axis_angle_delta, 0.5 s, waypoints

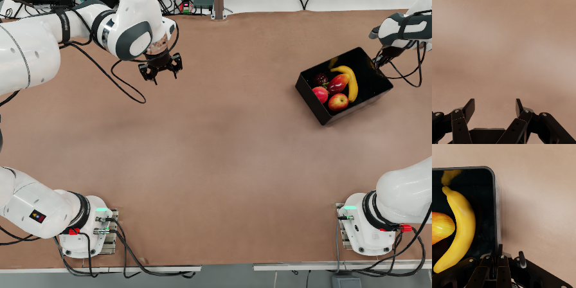R 593 -665 82, -4 1 -100, 43 -90 -3, 6. L 446 210 244, -1 0 -100, 33 -94 0, 70. Camera -95 22 1034, 34 1 -94, -1 -100 -1

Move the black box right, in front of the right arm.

right position: -0.3 0.5 0.1; rotation: 0.97 -0.12 0.20 2.4; gripper: 3.2
left position: 0.0 0.0 0.0; gripper: 7.0
